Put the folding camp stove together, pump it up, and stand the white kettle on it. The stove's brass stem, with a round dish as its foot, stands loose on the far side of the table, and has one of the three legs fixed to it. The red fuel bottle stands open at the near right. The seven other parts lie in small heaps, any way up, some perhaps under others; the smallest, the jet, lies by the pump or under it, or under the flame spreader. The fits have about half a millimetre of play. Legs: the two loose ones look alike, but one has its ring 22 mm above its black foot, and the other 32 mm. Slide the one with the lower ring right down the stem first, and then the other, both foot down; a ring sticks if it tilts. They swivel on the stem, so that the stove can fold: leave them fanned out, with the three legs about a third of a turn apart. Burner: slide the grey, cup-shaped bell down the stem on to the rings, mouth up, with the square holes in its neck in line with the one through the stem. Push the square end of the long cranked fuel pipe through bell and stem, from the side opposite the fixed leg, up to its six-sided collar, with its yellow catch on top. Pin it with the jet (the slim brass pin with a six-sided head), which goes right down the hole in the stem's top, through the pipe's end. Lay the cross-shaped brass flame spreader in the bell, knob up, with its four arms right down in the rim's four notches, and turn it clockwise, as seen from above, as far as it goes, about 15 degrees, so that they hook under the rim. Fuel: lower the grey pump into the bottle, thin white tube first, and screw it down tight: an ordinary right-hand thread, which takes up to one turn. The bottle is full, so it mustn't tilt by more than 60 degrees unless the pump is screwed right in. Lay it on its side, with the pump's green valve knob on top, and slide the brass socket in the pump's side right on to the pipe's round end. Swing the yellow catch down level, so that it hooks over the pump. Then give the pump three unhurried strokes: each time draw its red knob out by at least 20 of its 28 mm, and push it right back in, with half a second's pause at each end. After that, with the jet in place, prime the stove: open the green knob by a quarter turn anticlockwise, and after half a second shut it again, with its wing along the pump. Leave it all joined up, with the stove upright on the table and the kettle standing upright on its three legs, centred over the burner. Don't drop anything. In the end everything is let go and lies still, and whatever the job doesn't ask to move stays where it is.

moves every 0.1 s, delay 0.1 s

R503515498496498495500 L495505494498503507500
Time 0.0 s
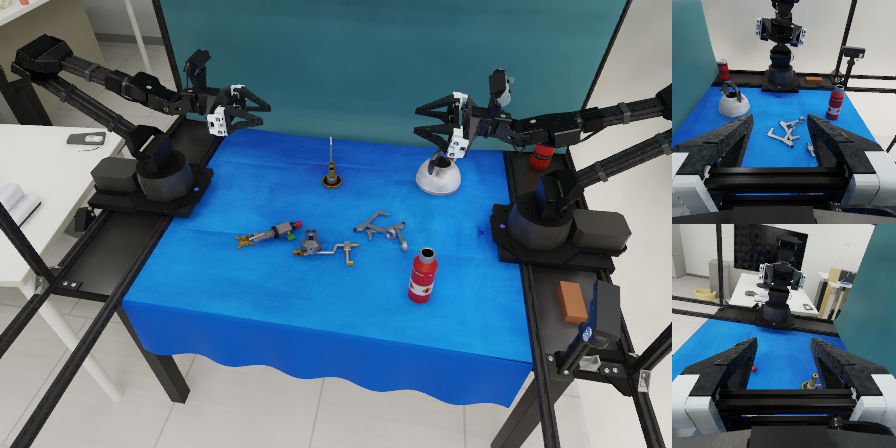C544 R541621452401493515516485597056 L463626464599503483483496402055

R507530496492497489500 L490509489497505513500
R507527496493498490500 L491506489497505511500
R507529495494498489500 L491503487497504511500
R508534494492498487500 L490503486498504514500
R507528495493498489500 L491502488498504512500
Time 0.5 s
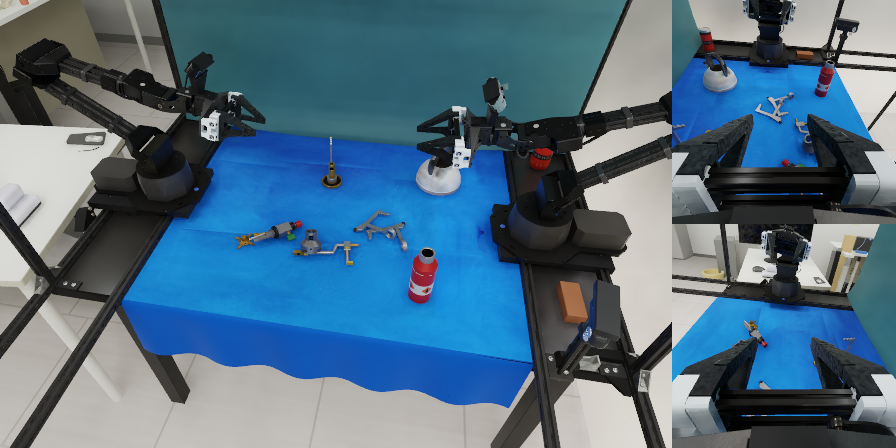C544 R544634451401511512512495599056 L458632459594523476478489403055

R508529495494499489500 L490501487499503512500
R509534495494500487500 L489503486500503514500
R507527495495500489500 L491502488502502512500
R507529493494499488500 L491502487504502512500
R508534491493499485500 L490504487506501514500
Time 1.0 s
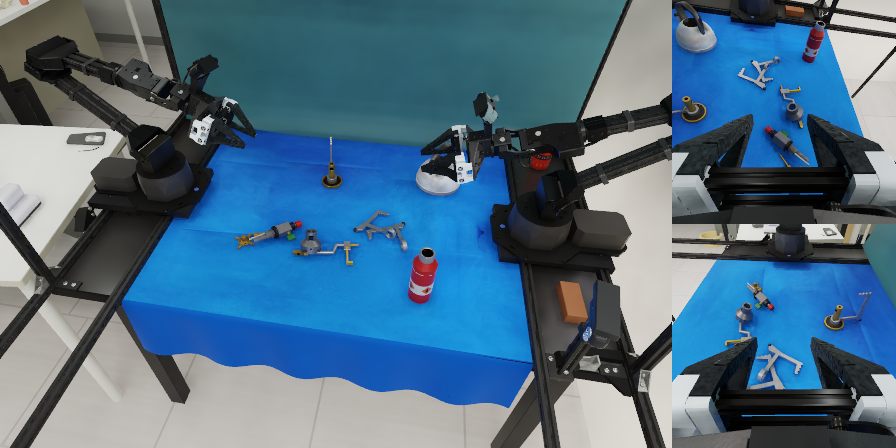C544 R548647450405530512513502599056 L453637454586543473478484404055

R506528493495499488500 L493501489505501511500
R507531492496499487500 L492502489507501510500
R508535493496500485500 L492504488509499512500
R507529492496500487500 L492503488508500510500
R507528493497500487500 L493502489510499508500
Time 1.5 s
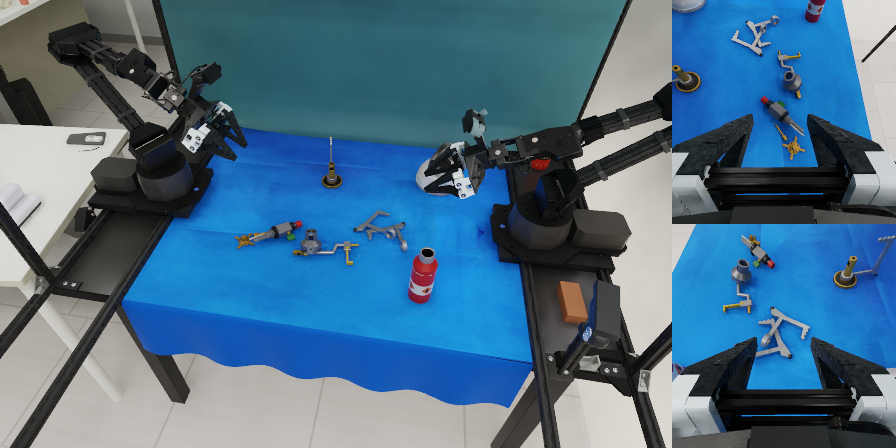C544 R551662448414550511515505599056 L448641448574563477478490403055

R506527493498501487500 L495501492511497506500
R506528493499501487500 L494501489511499505500
R504518493501500492500 L497497493507499502500
R503514495503499494500 L501495497503499500500
R503513495504498494500 L503493499
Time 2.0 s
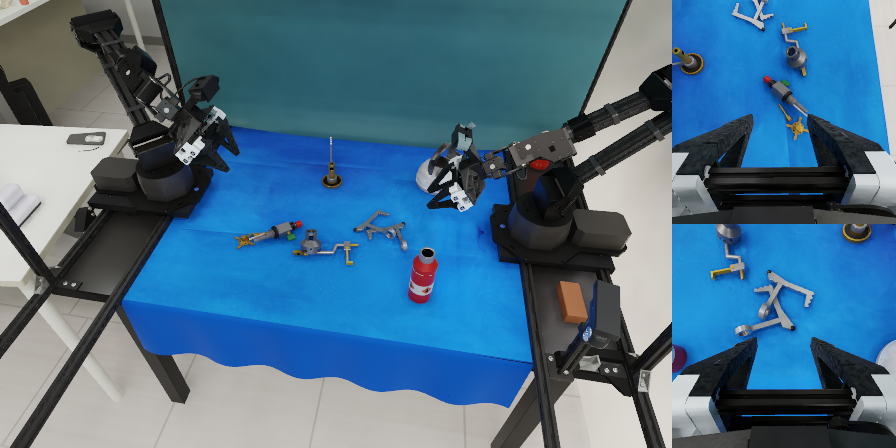C544 R554671447423563511519506598056 L445644445569571487480501402055

R503514495504498494500 L503494499
R503512496503498495500 L503493499
R503510496502498495500 L503493499
R503509497502499496500 L503494499
R502508497501499496500 L502497500
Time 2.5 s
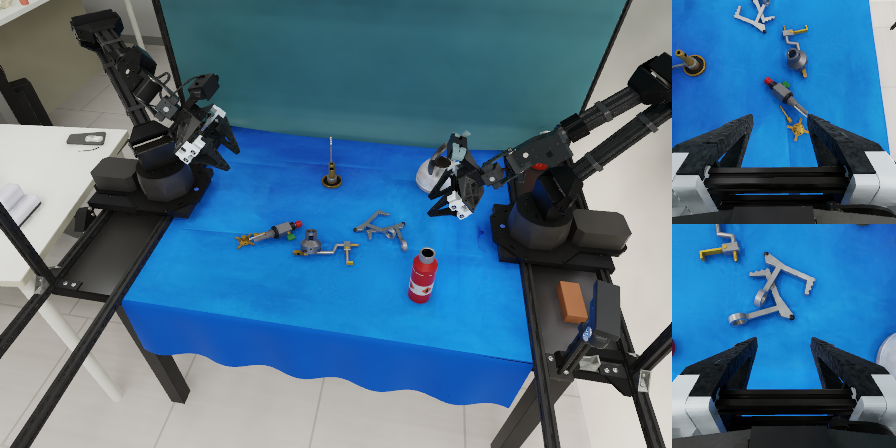C544 R555677446429569513519501598056 L445642445570570487481501402055

R502508496501499496500
R502506497501499497500
R500503497
R500500498
R499499498
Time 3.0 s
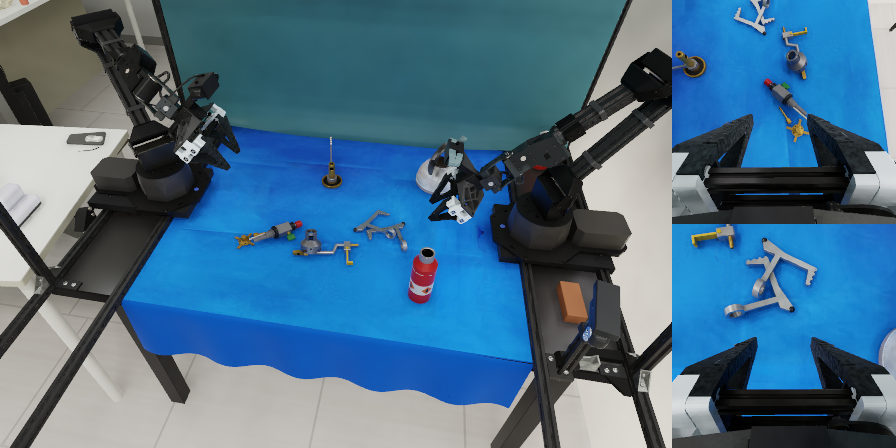C544 R556679446432572514519499598056 L446642445570570487481501402055

R499499498
R499498497
R499499498
hold
hold
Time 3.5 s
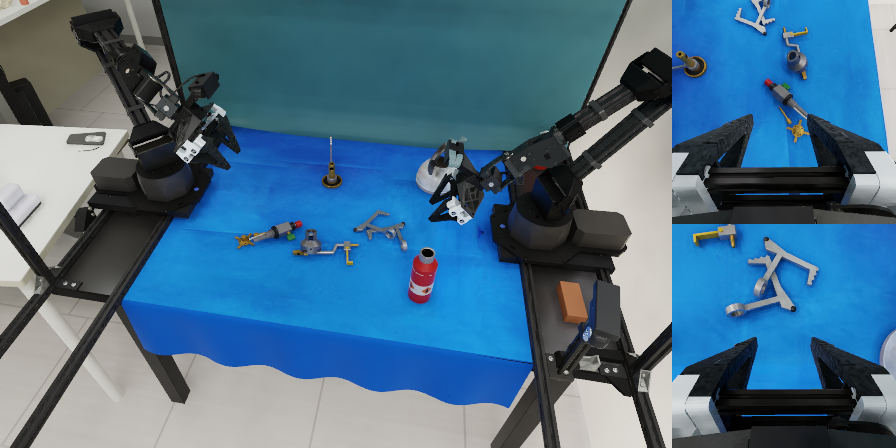C544 R556679445431571514518499598056 L446642445570570487481501402055

hold
hold
hold
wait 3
R495500502506497496500
R490501504511494491500
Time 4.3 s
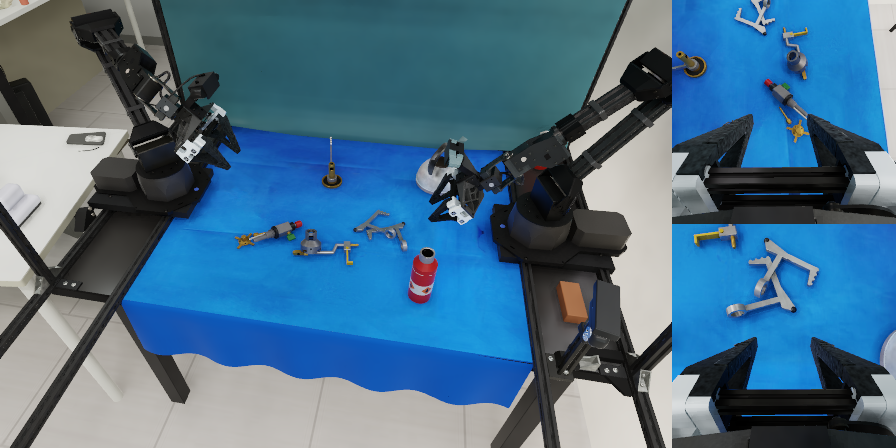C544 R555679445432572514517497598056 L446642445570570487481501402055

R486501505514492488492
R484500504513492488492
R483501505512493486495
R482500505512492486500
R482500505510492485490
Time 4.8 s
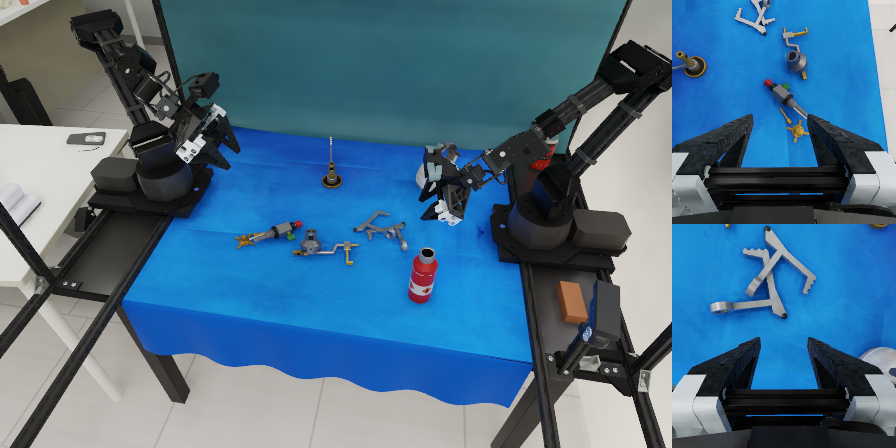C544 R549680448446581523499472596049 L446642445570570487481501402055

R481500505508491484490
R480500505506491484494
R480501508504492483500
R480501510502492484492
R480500509499491484492
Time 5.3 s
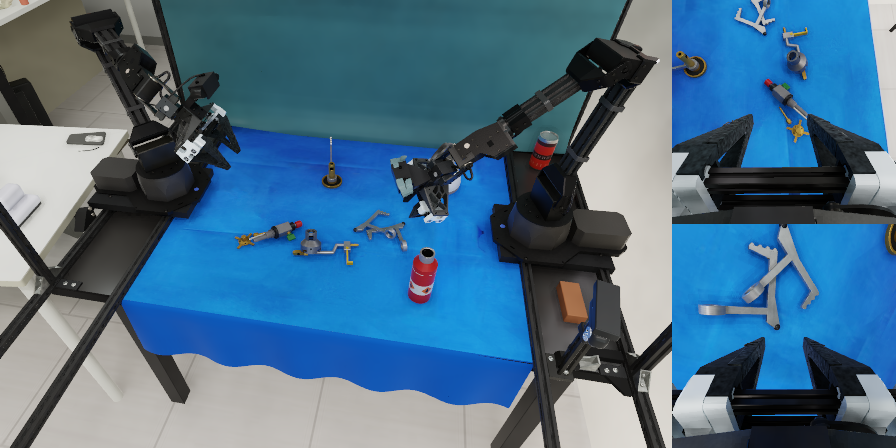C544 R541682449466591524472466590037 L446642445570570487481501402055

R479500508496490485495
R480500508494489486500
R479499508491489488500
R479497508489488490500
R480497507487488493500
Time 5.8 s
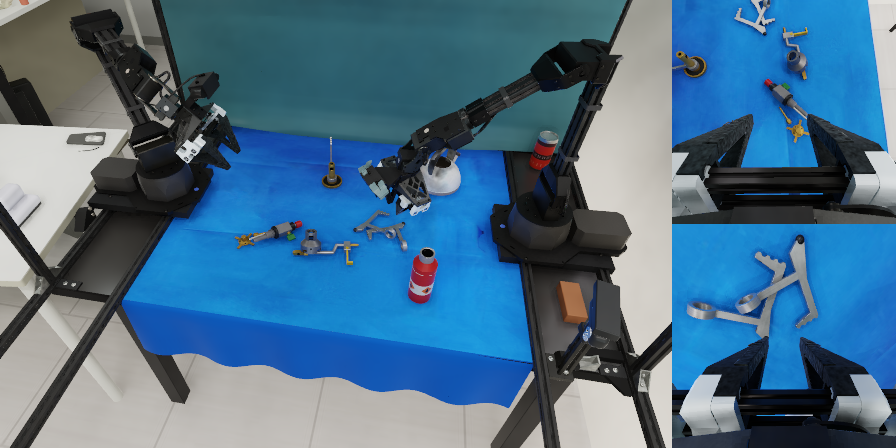C544 R533684452485598511447483583033 L446642445570570487481501402055

R481497507486488494500
R480496507485487497500
R481496506484487499500
R483495506484488502500
R485495505486489503500
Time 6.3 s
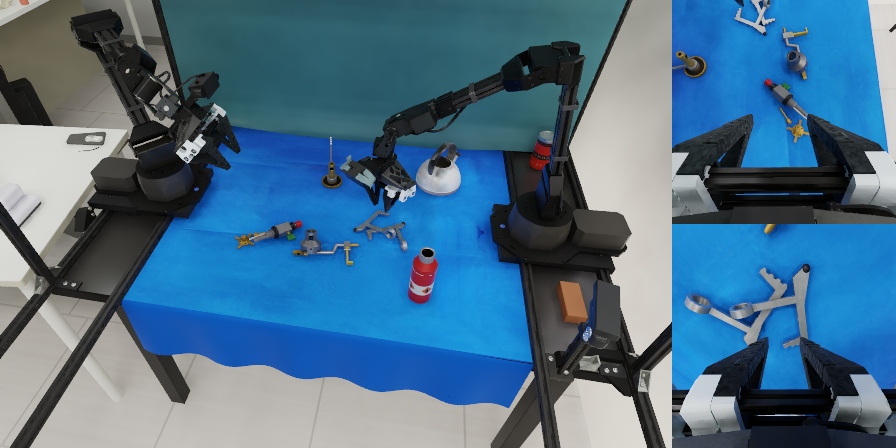C544 R526685453493599486428505569033 L446642445570570487481501402055

R488494504489492503500
R491496503492495503500
R493498502494497503500
R493500503495497504500
R495501504495497504500
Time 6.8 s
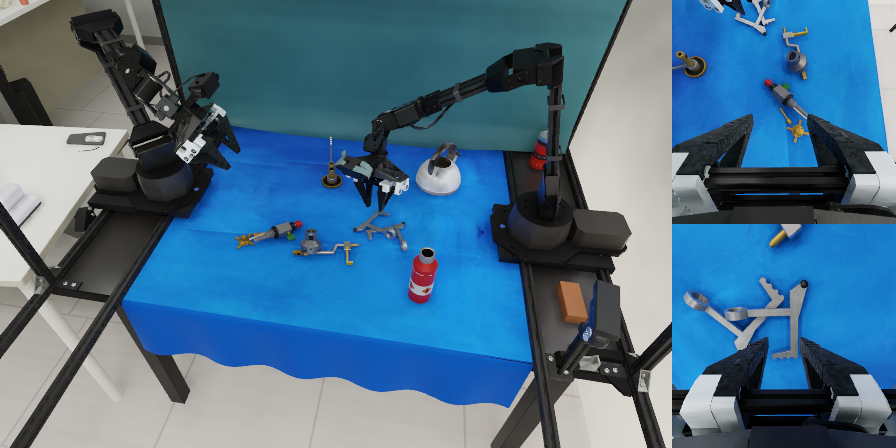C544 R523687453494596473421512560033 L446642445570570487481501402055

R494500504495498504500
R495497504497500503500
R496494503498501503500
R497492503
R497493504
